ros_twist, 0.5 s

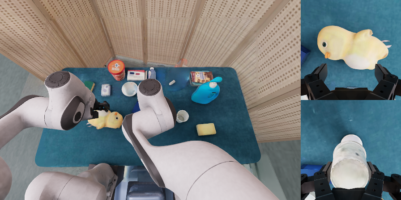R 336 -4 188, 0 0 -100, -96 28 0, 54. L 331 266 214, 0 0 -100, -24 97 0, 78. Camera 150 -13 871, 37 1 -93, 6 -100 1

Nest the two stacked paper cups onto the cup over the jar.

right_twist: {linear: {x: -0.007, y: 0.000, z: -0.017}, angular: {x: 0.00, y: 0.00, z: 0.01}}
right_gripper: {position: 0.014}
left_twist: {linear: {x: -0.001, y: 0.000, z: 0.000}, angular: {x: 0.00, y: 0.00, z: 0.00}}
left_gripper: {position: 0.078}
